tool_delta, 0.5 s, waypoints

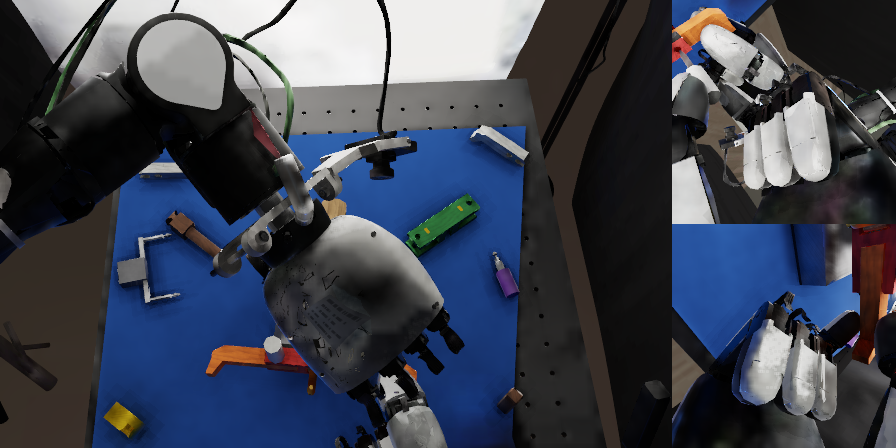R 47 591 153, 27 -3 96, -7 -100 -1, 11, tips 47 92 64, 49 54 69, 27 75 4, 40 74 -11, 54 71 -26. L 13 512 167, -24 95 -21, 61 -2 -79, 12, tips 32 -93 68, 27 -57 71, 13 -73 13, 26 -76 -3, 41 -77 -15. Camera 684, 0 89 46, 100 0 0

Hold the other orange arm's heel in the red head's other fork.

R500500500500500500489t500500500i500500500 L504500511501499501488t500500500
